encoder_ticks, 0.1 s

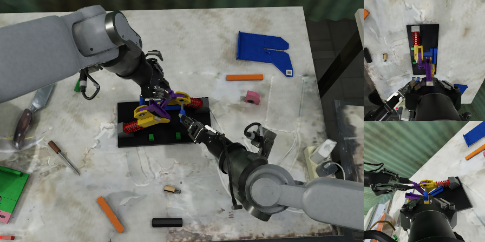R joints -6 30 -66 124 120 24 21, 457 -27 126, 71 54 -45, 1 -65 -76, 13. L joints 125 66 -74 -88 104 -19 -39, 506 4 157, 2 -41 -91, 100 0 2, 18. Camera 119 -7 996, 35 -2 -94, -5 -100 0
1977,2386,1295,3461,3410,2324,2292,13,3474,2801,1201,1048,3232,1828,1609,18

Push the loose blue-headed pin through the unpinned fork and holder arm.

1979,2389,1296,3457,3411,2323,2294,0,3474,2801,1201,1048,3231,1828,1609,0
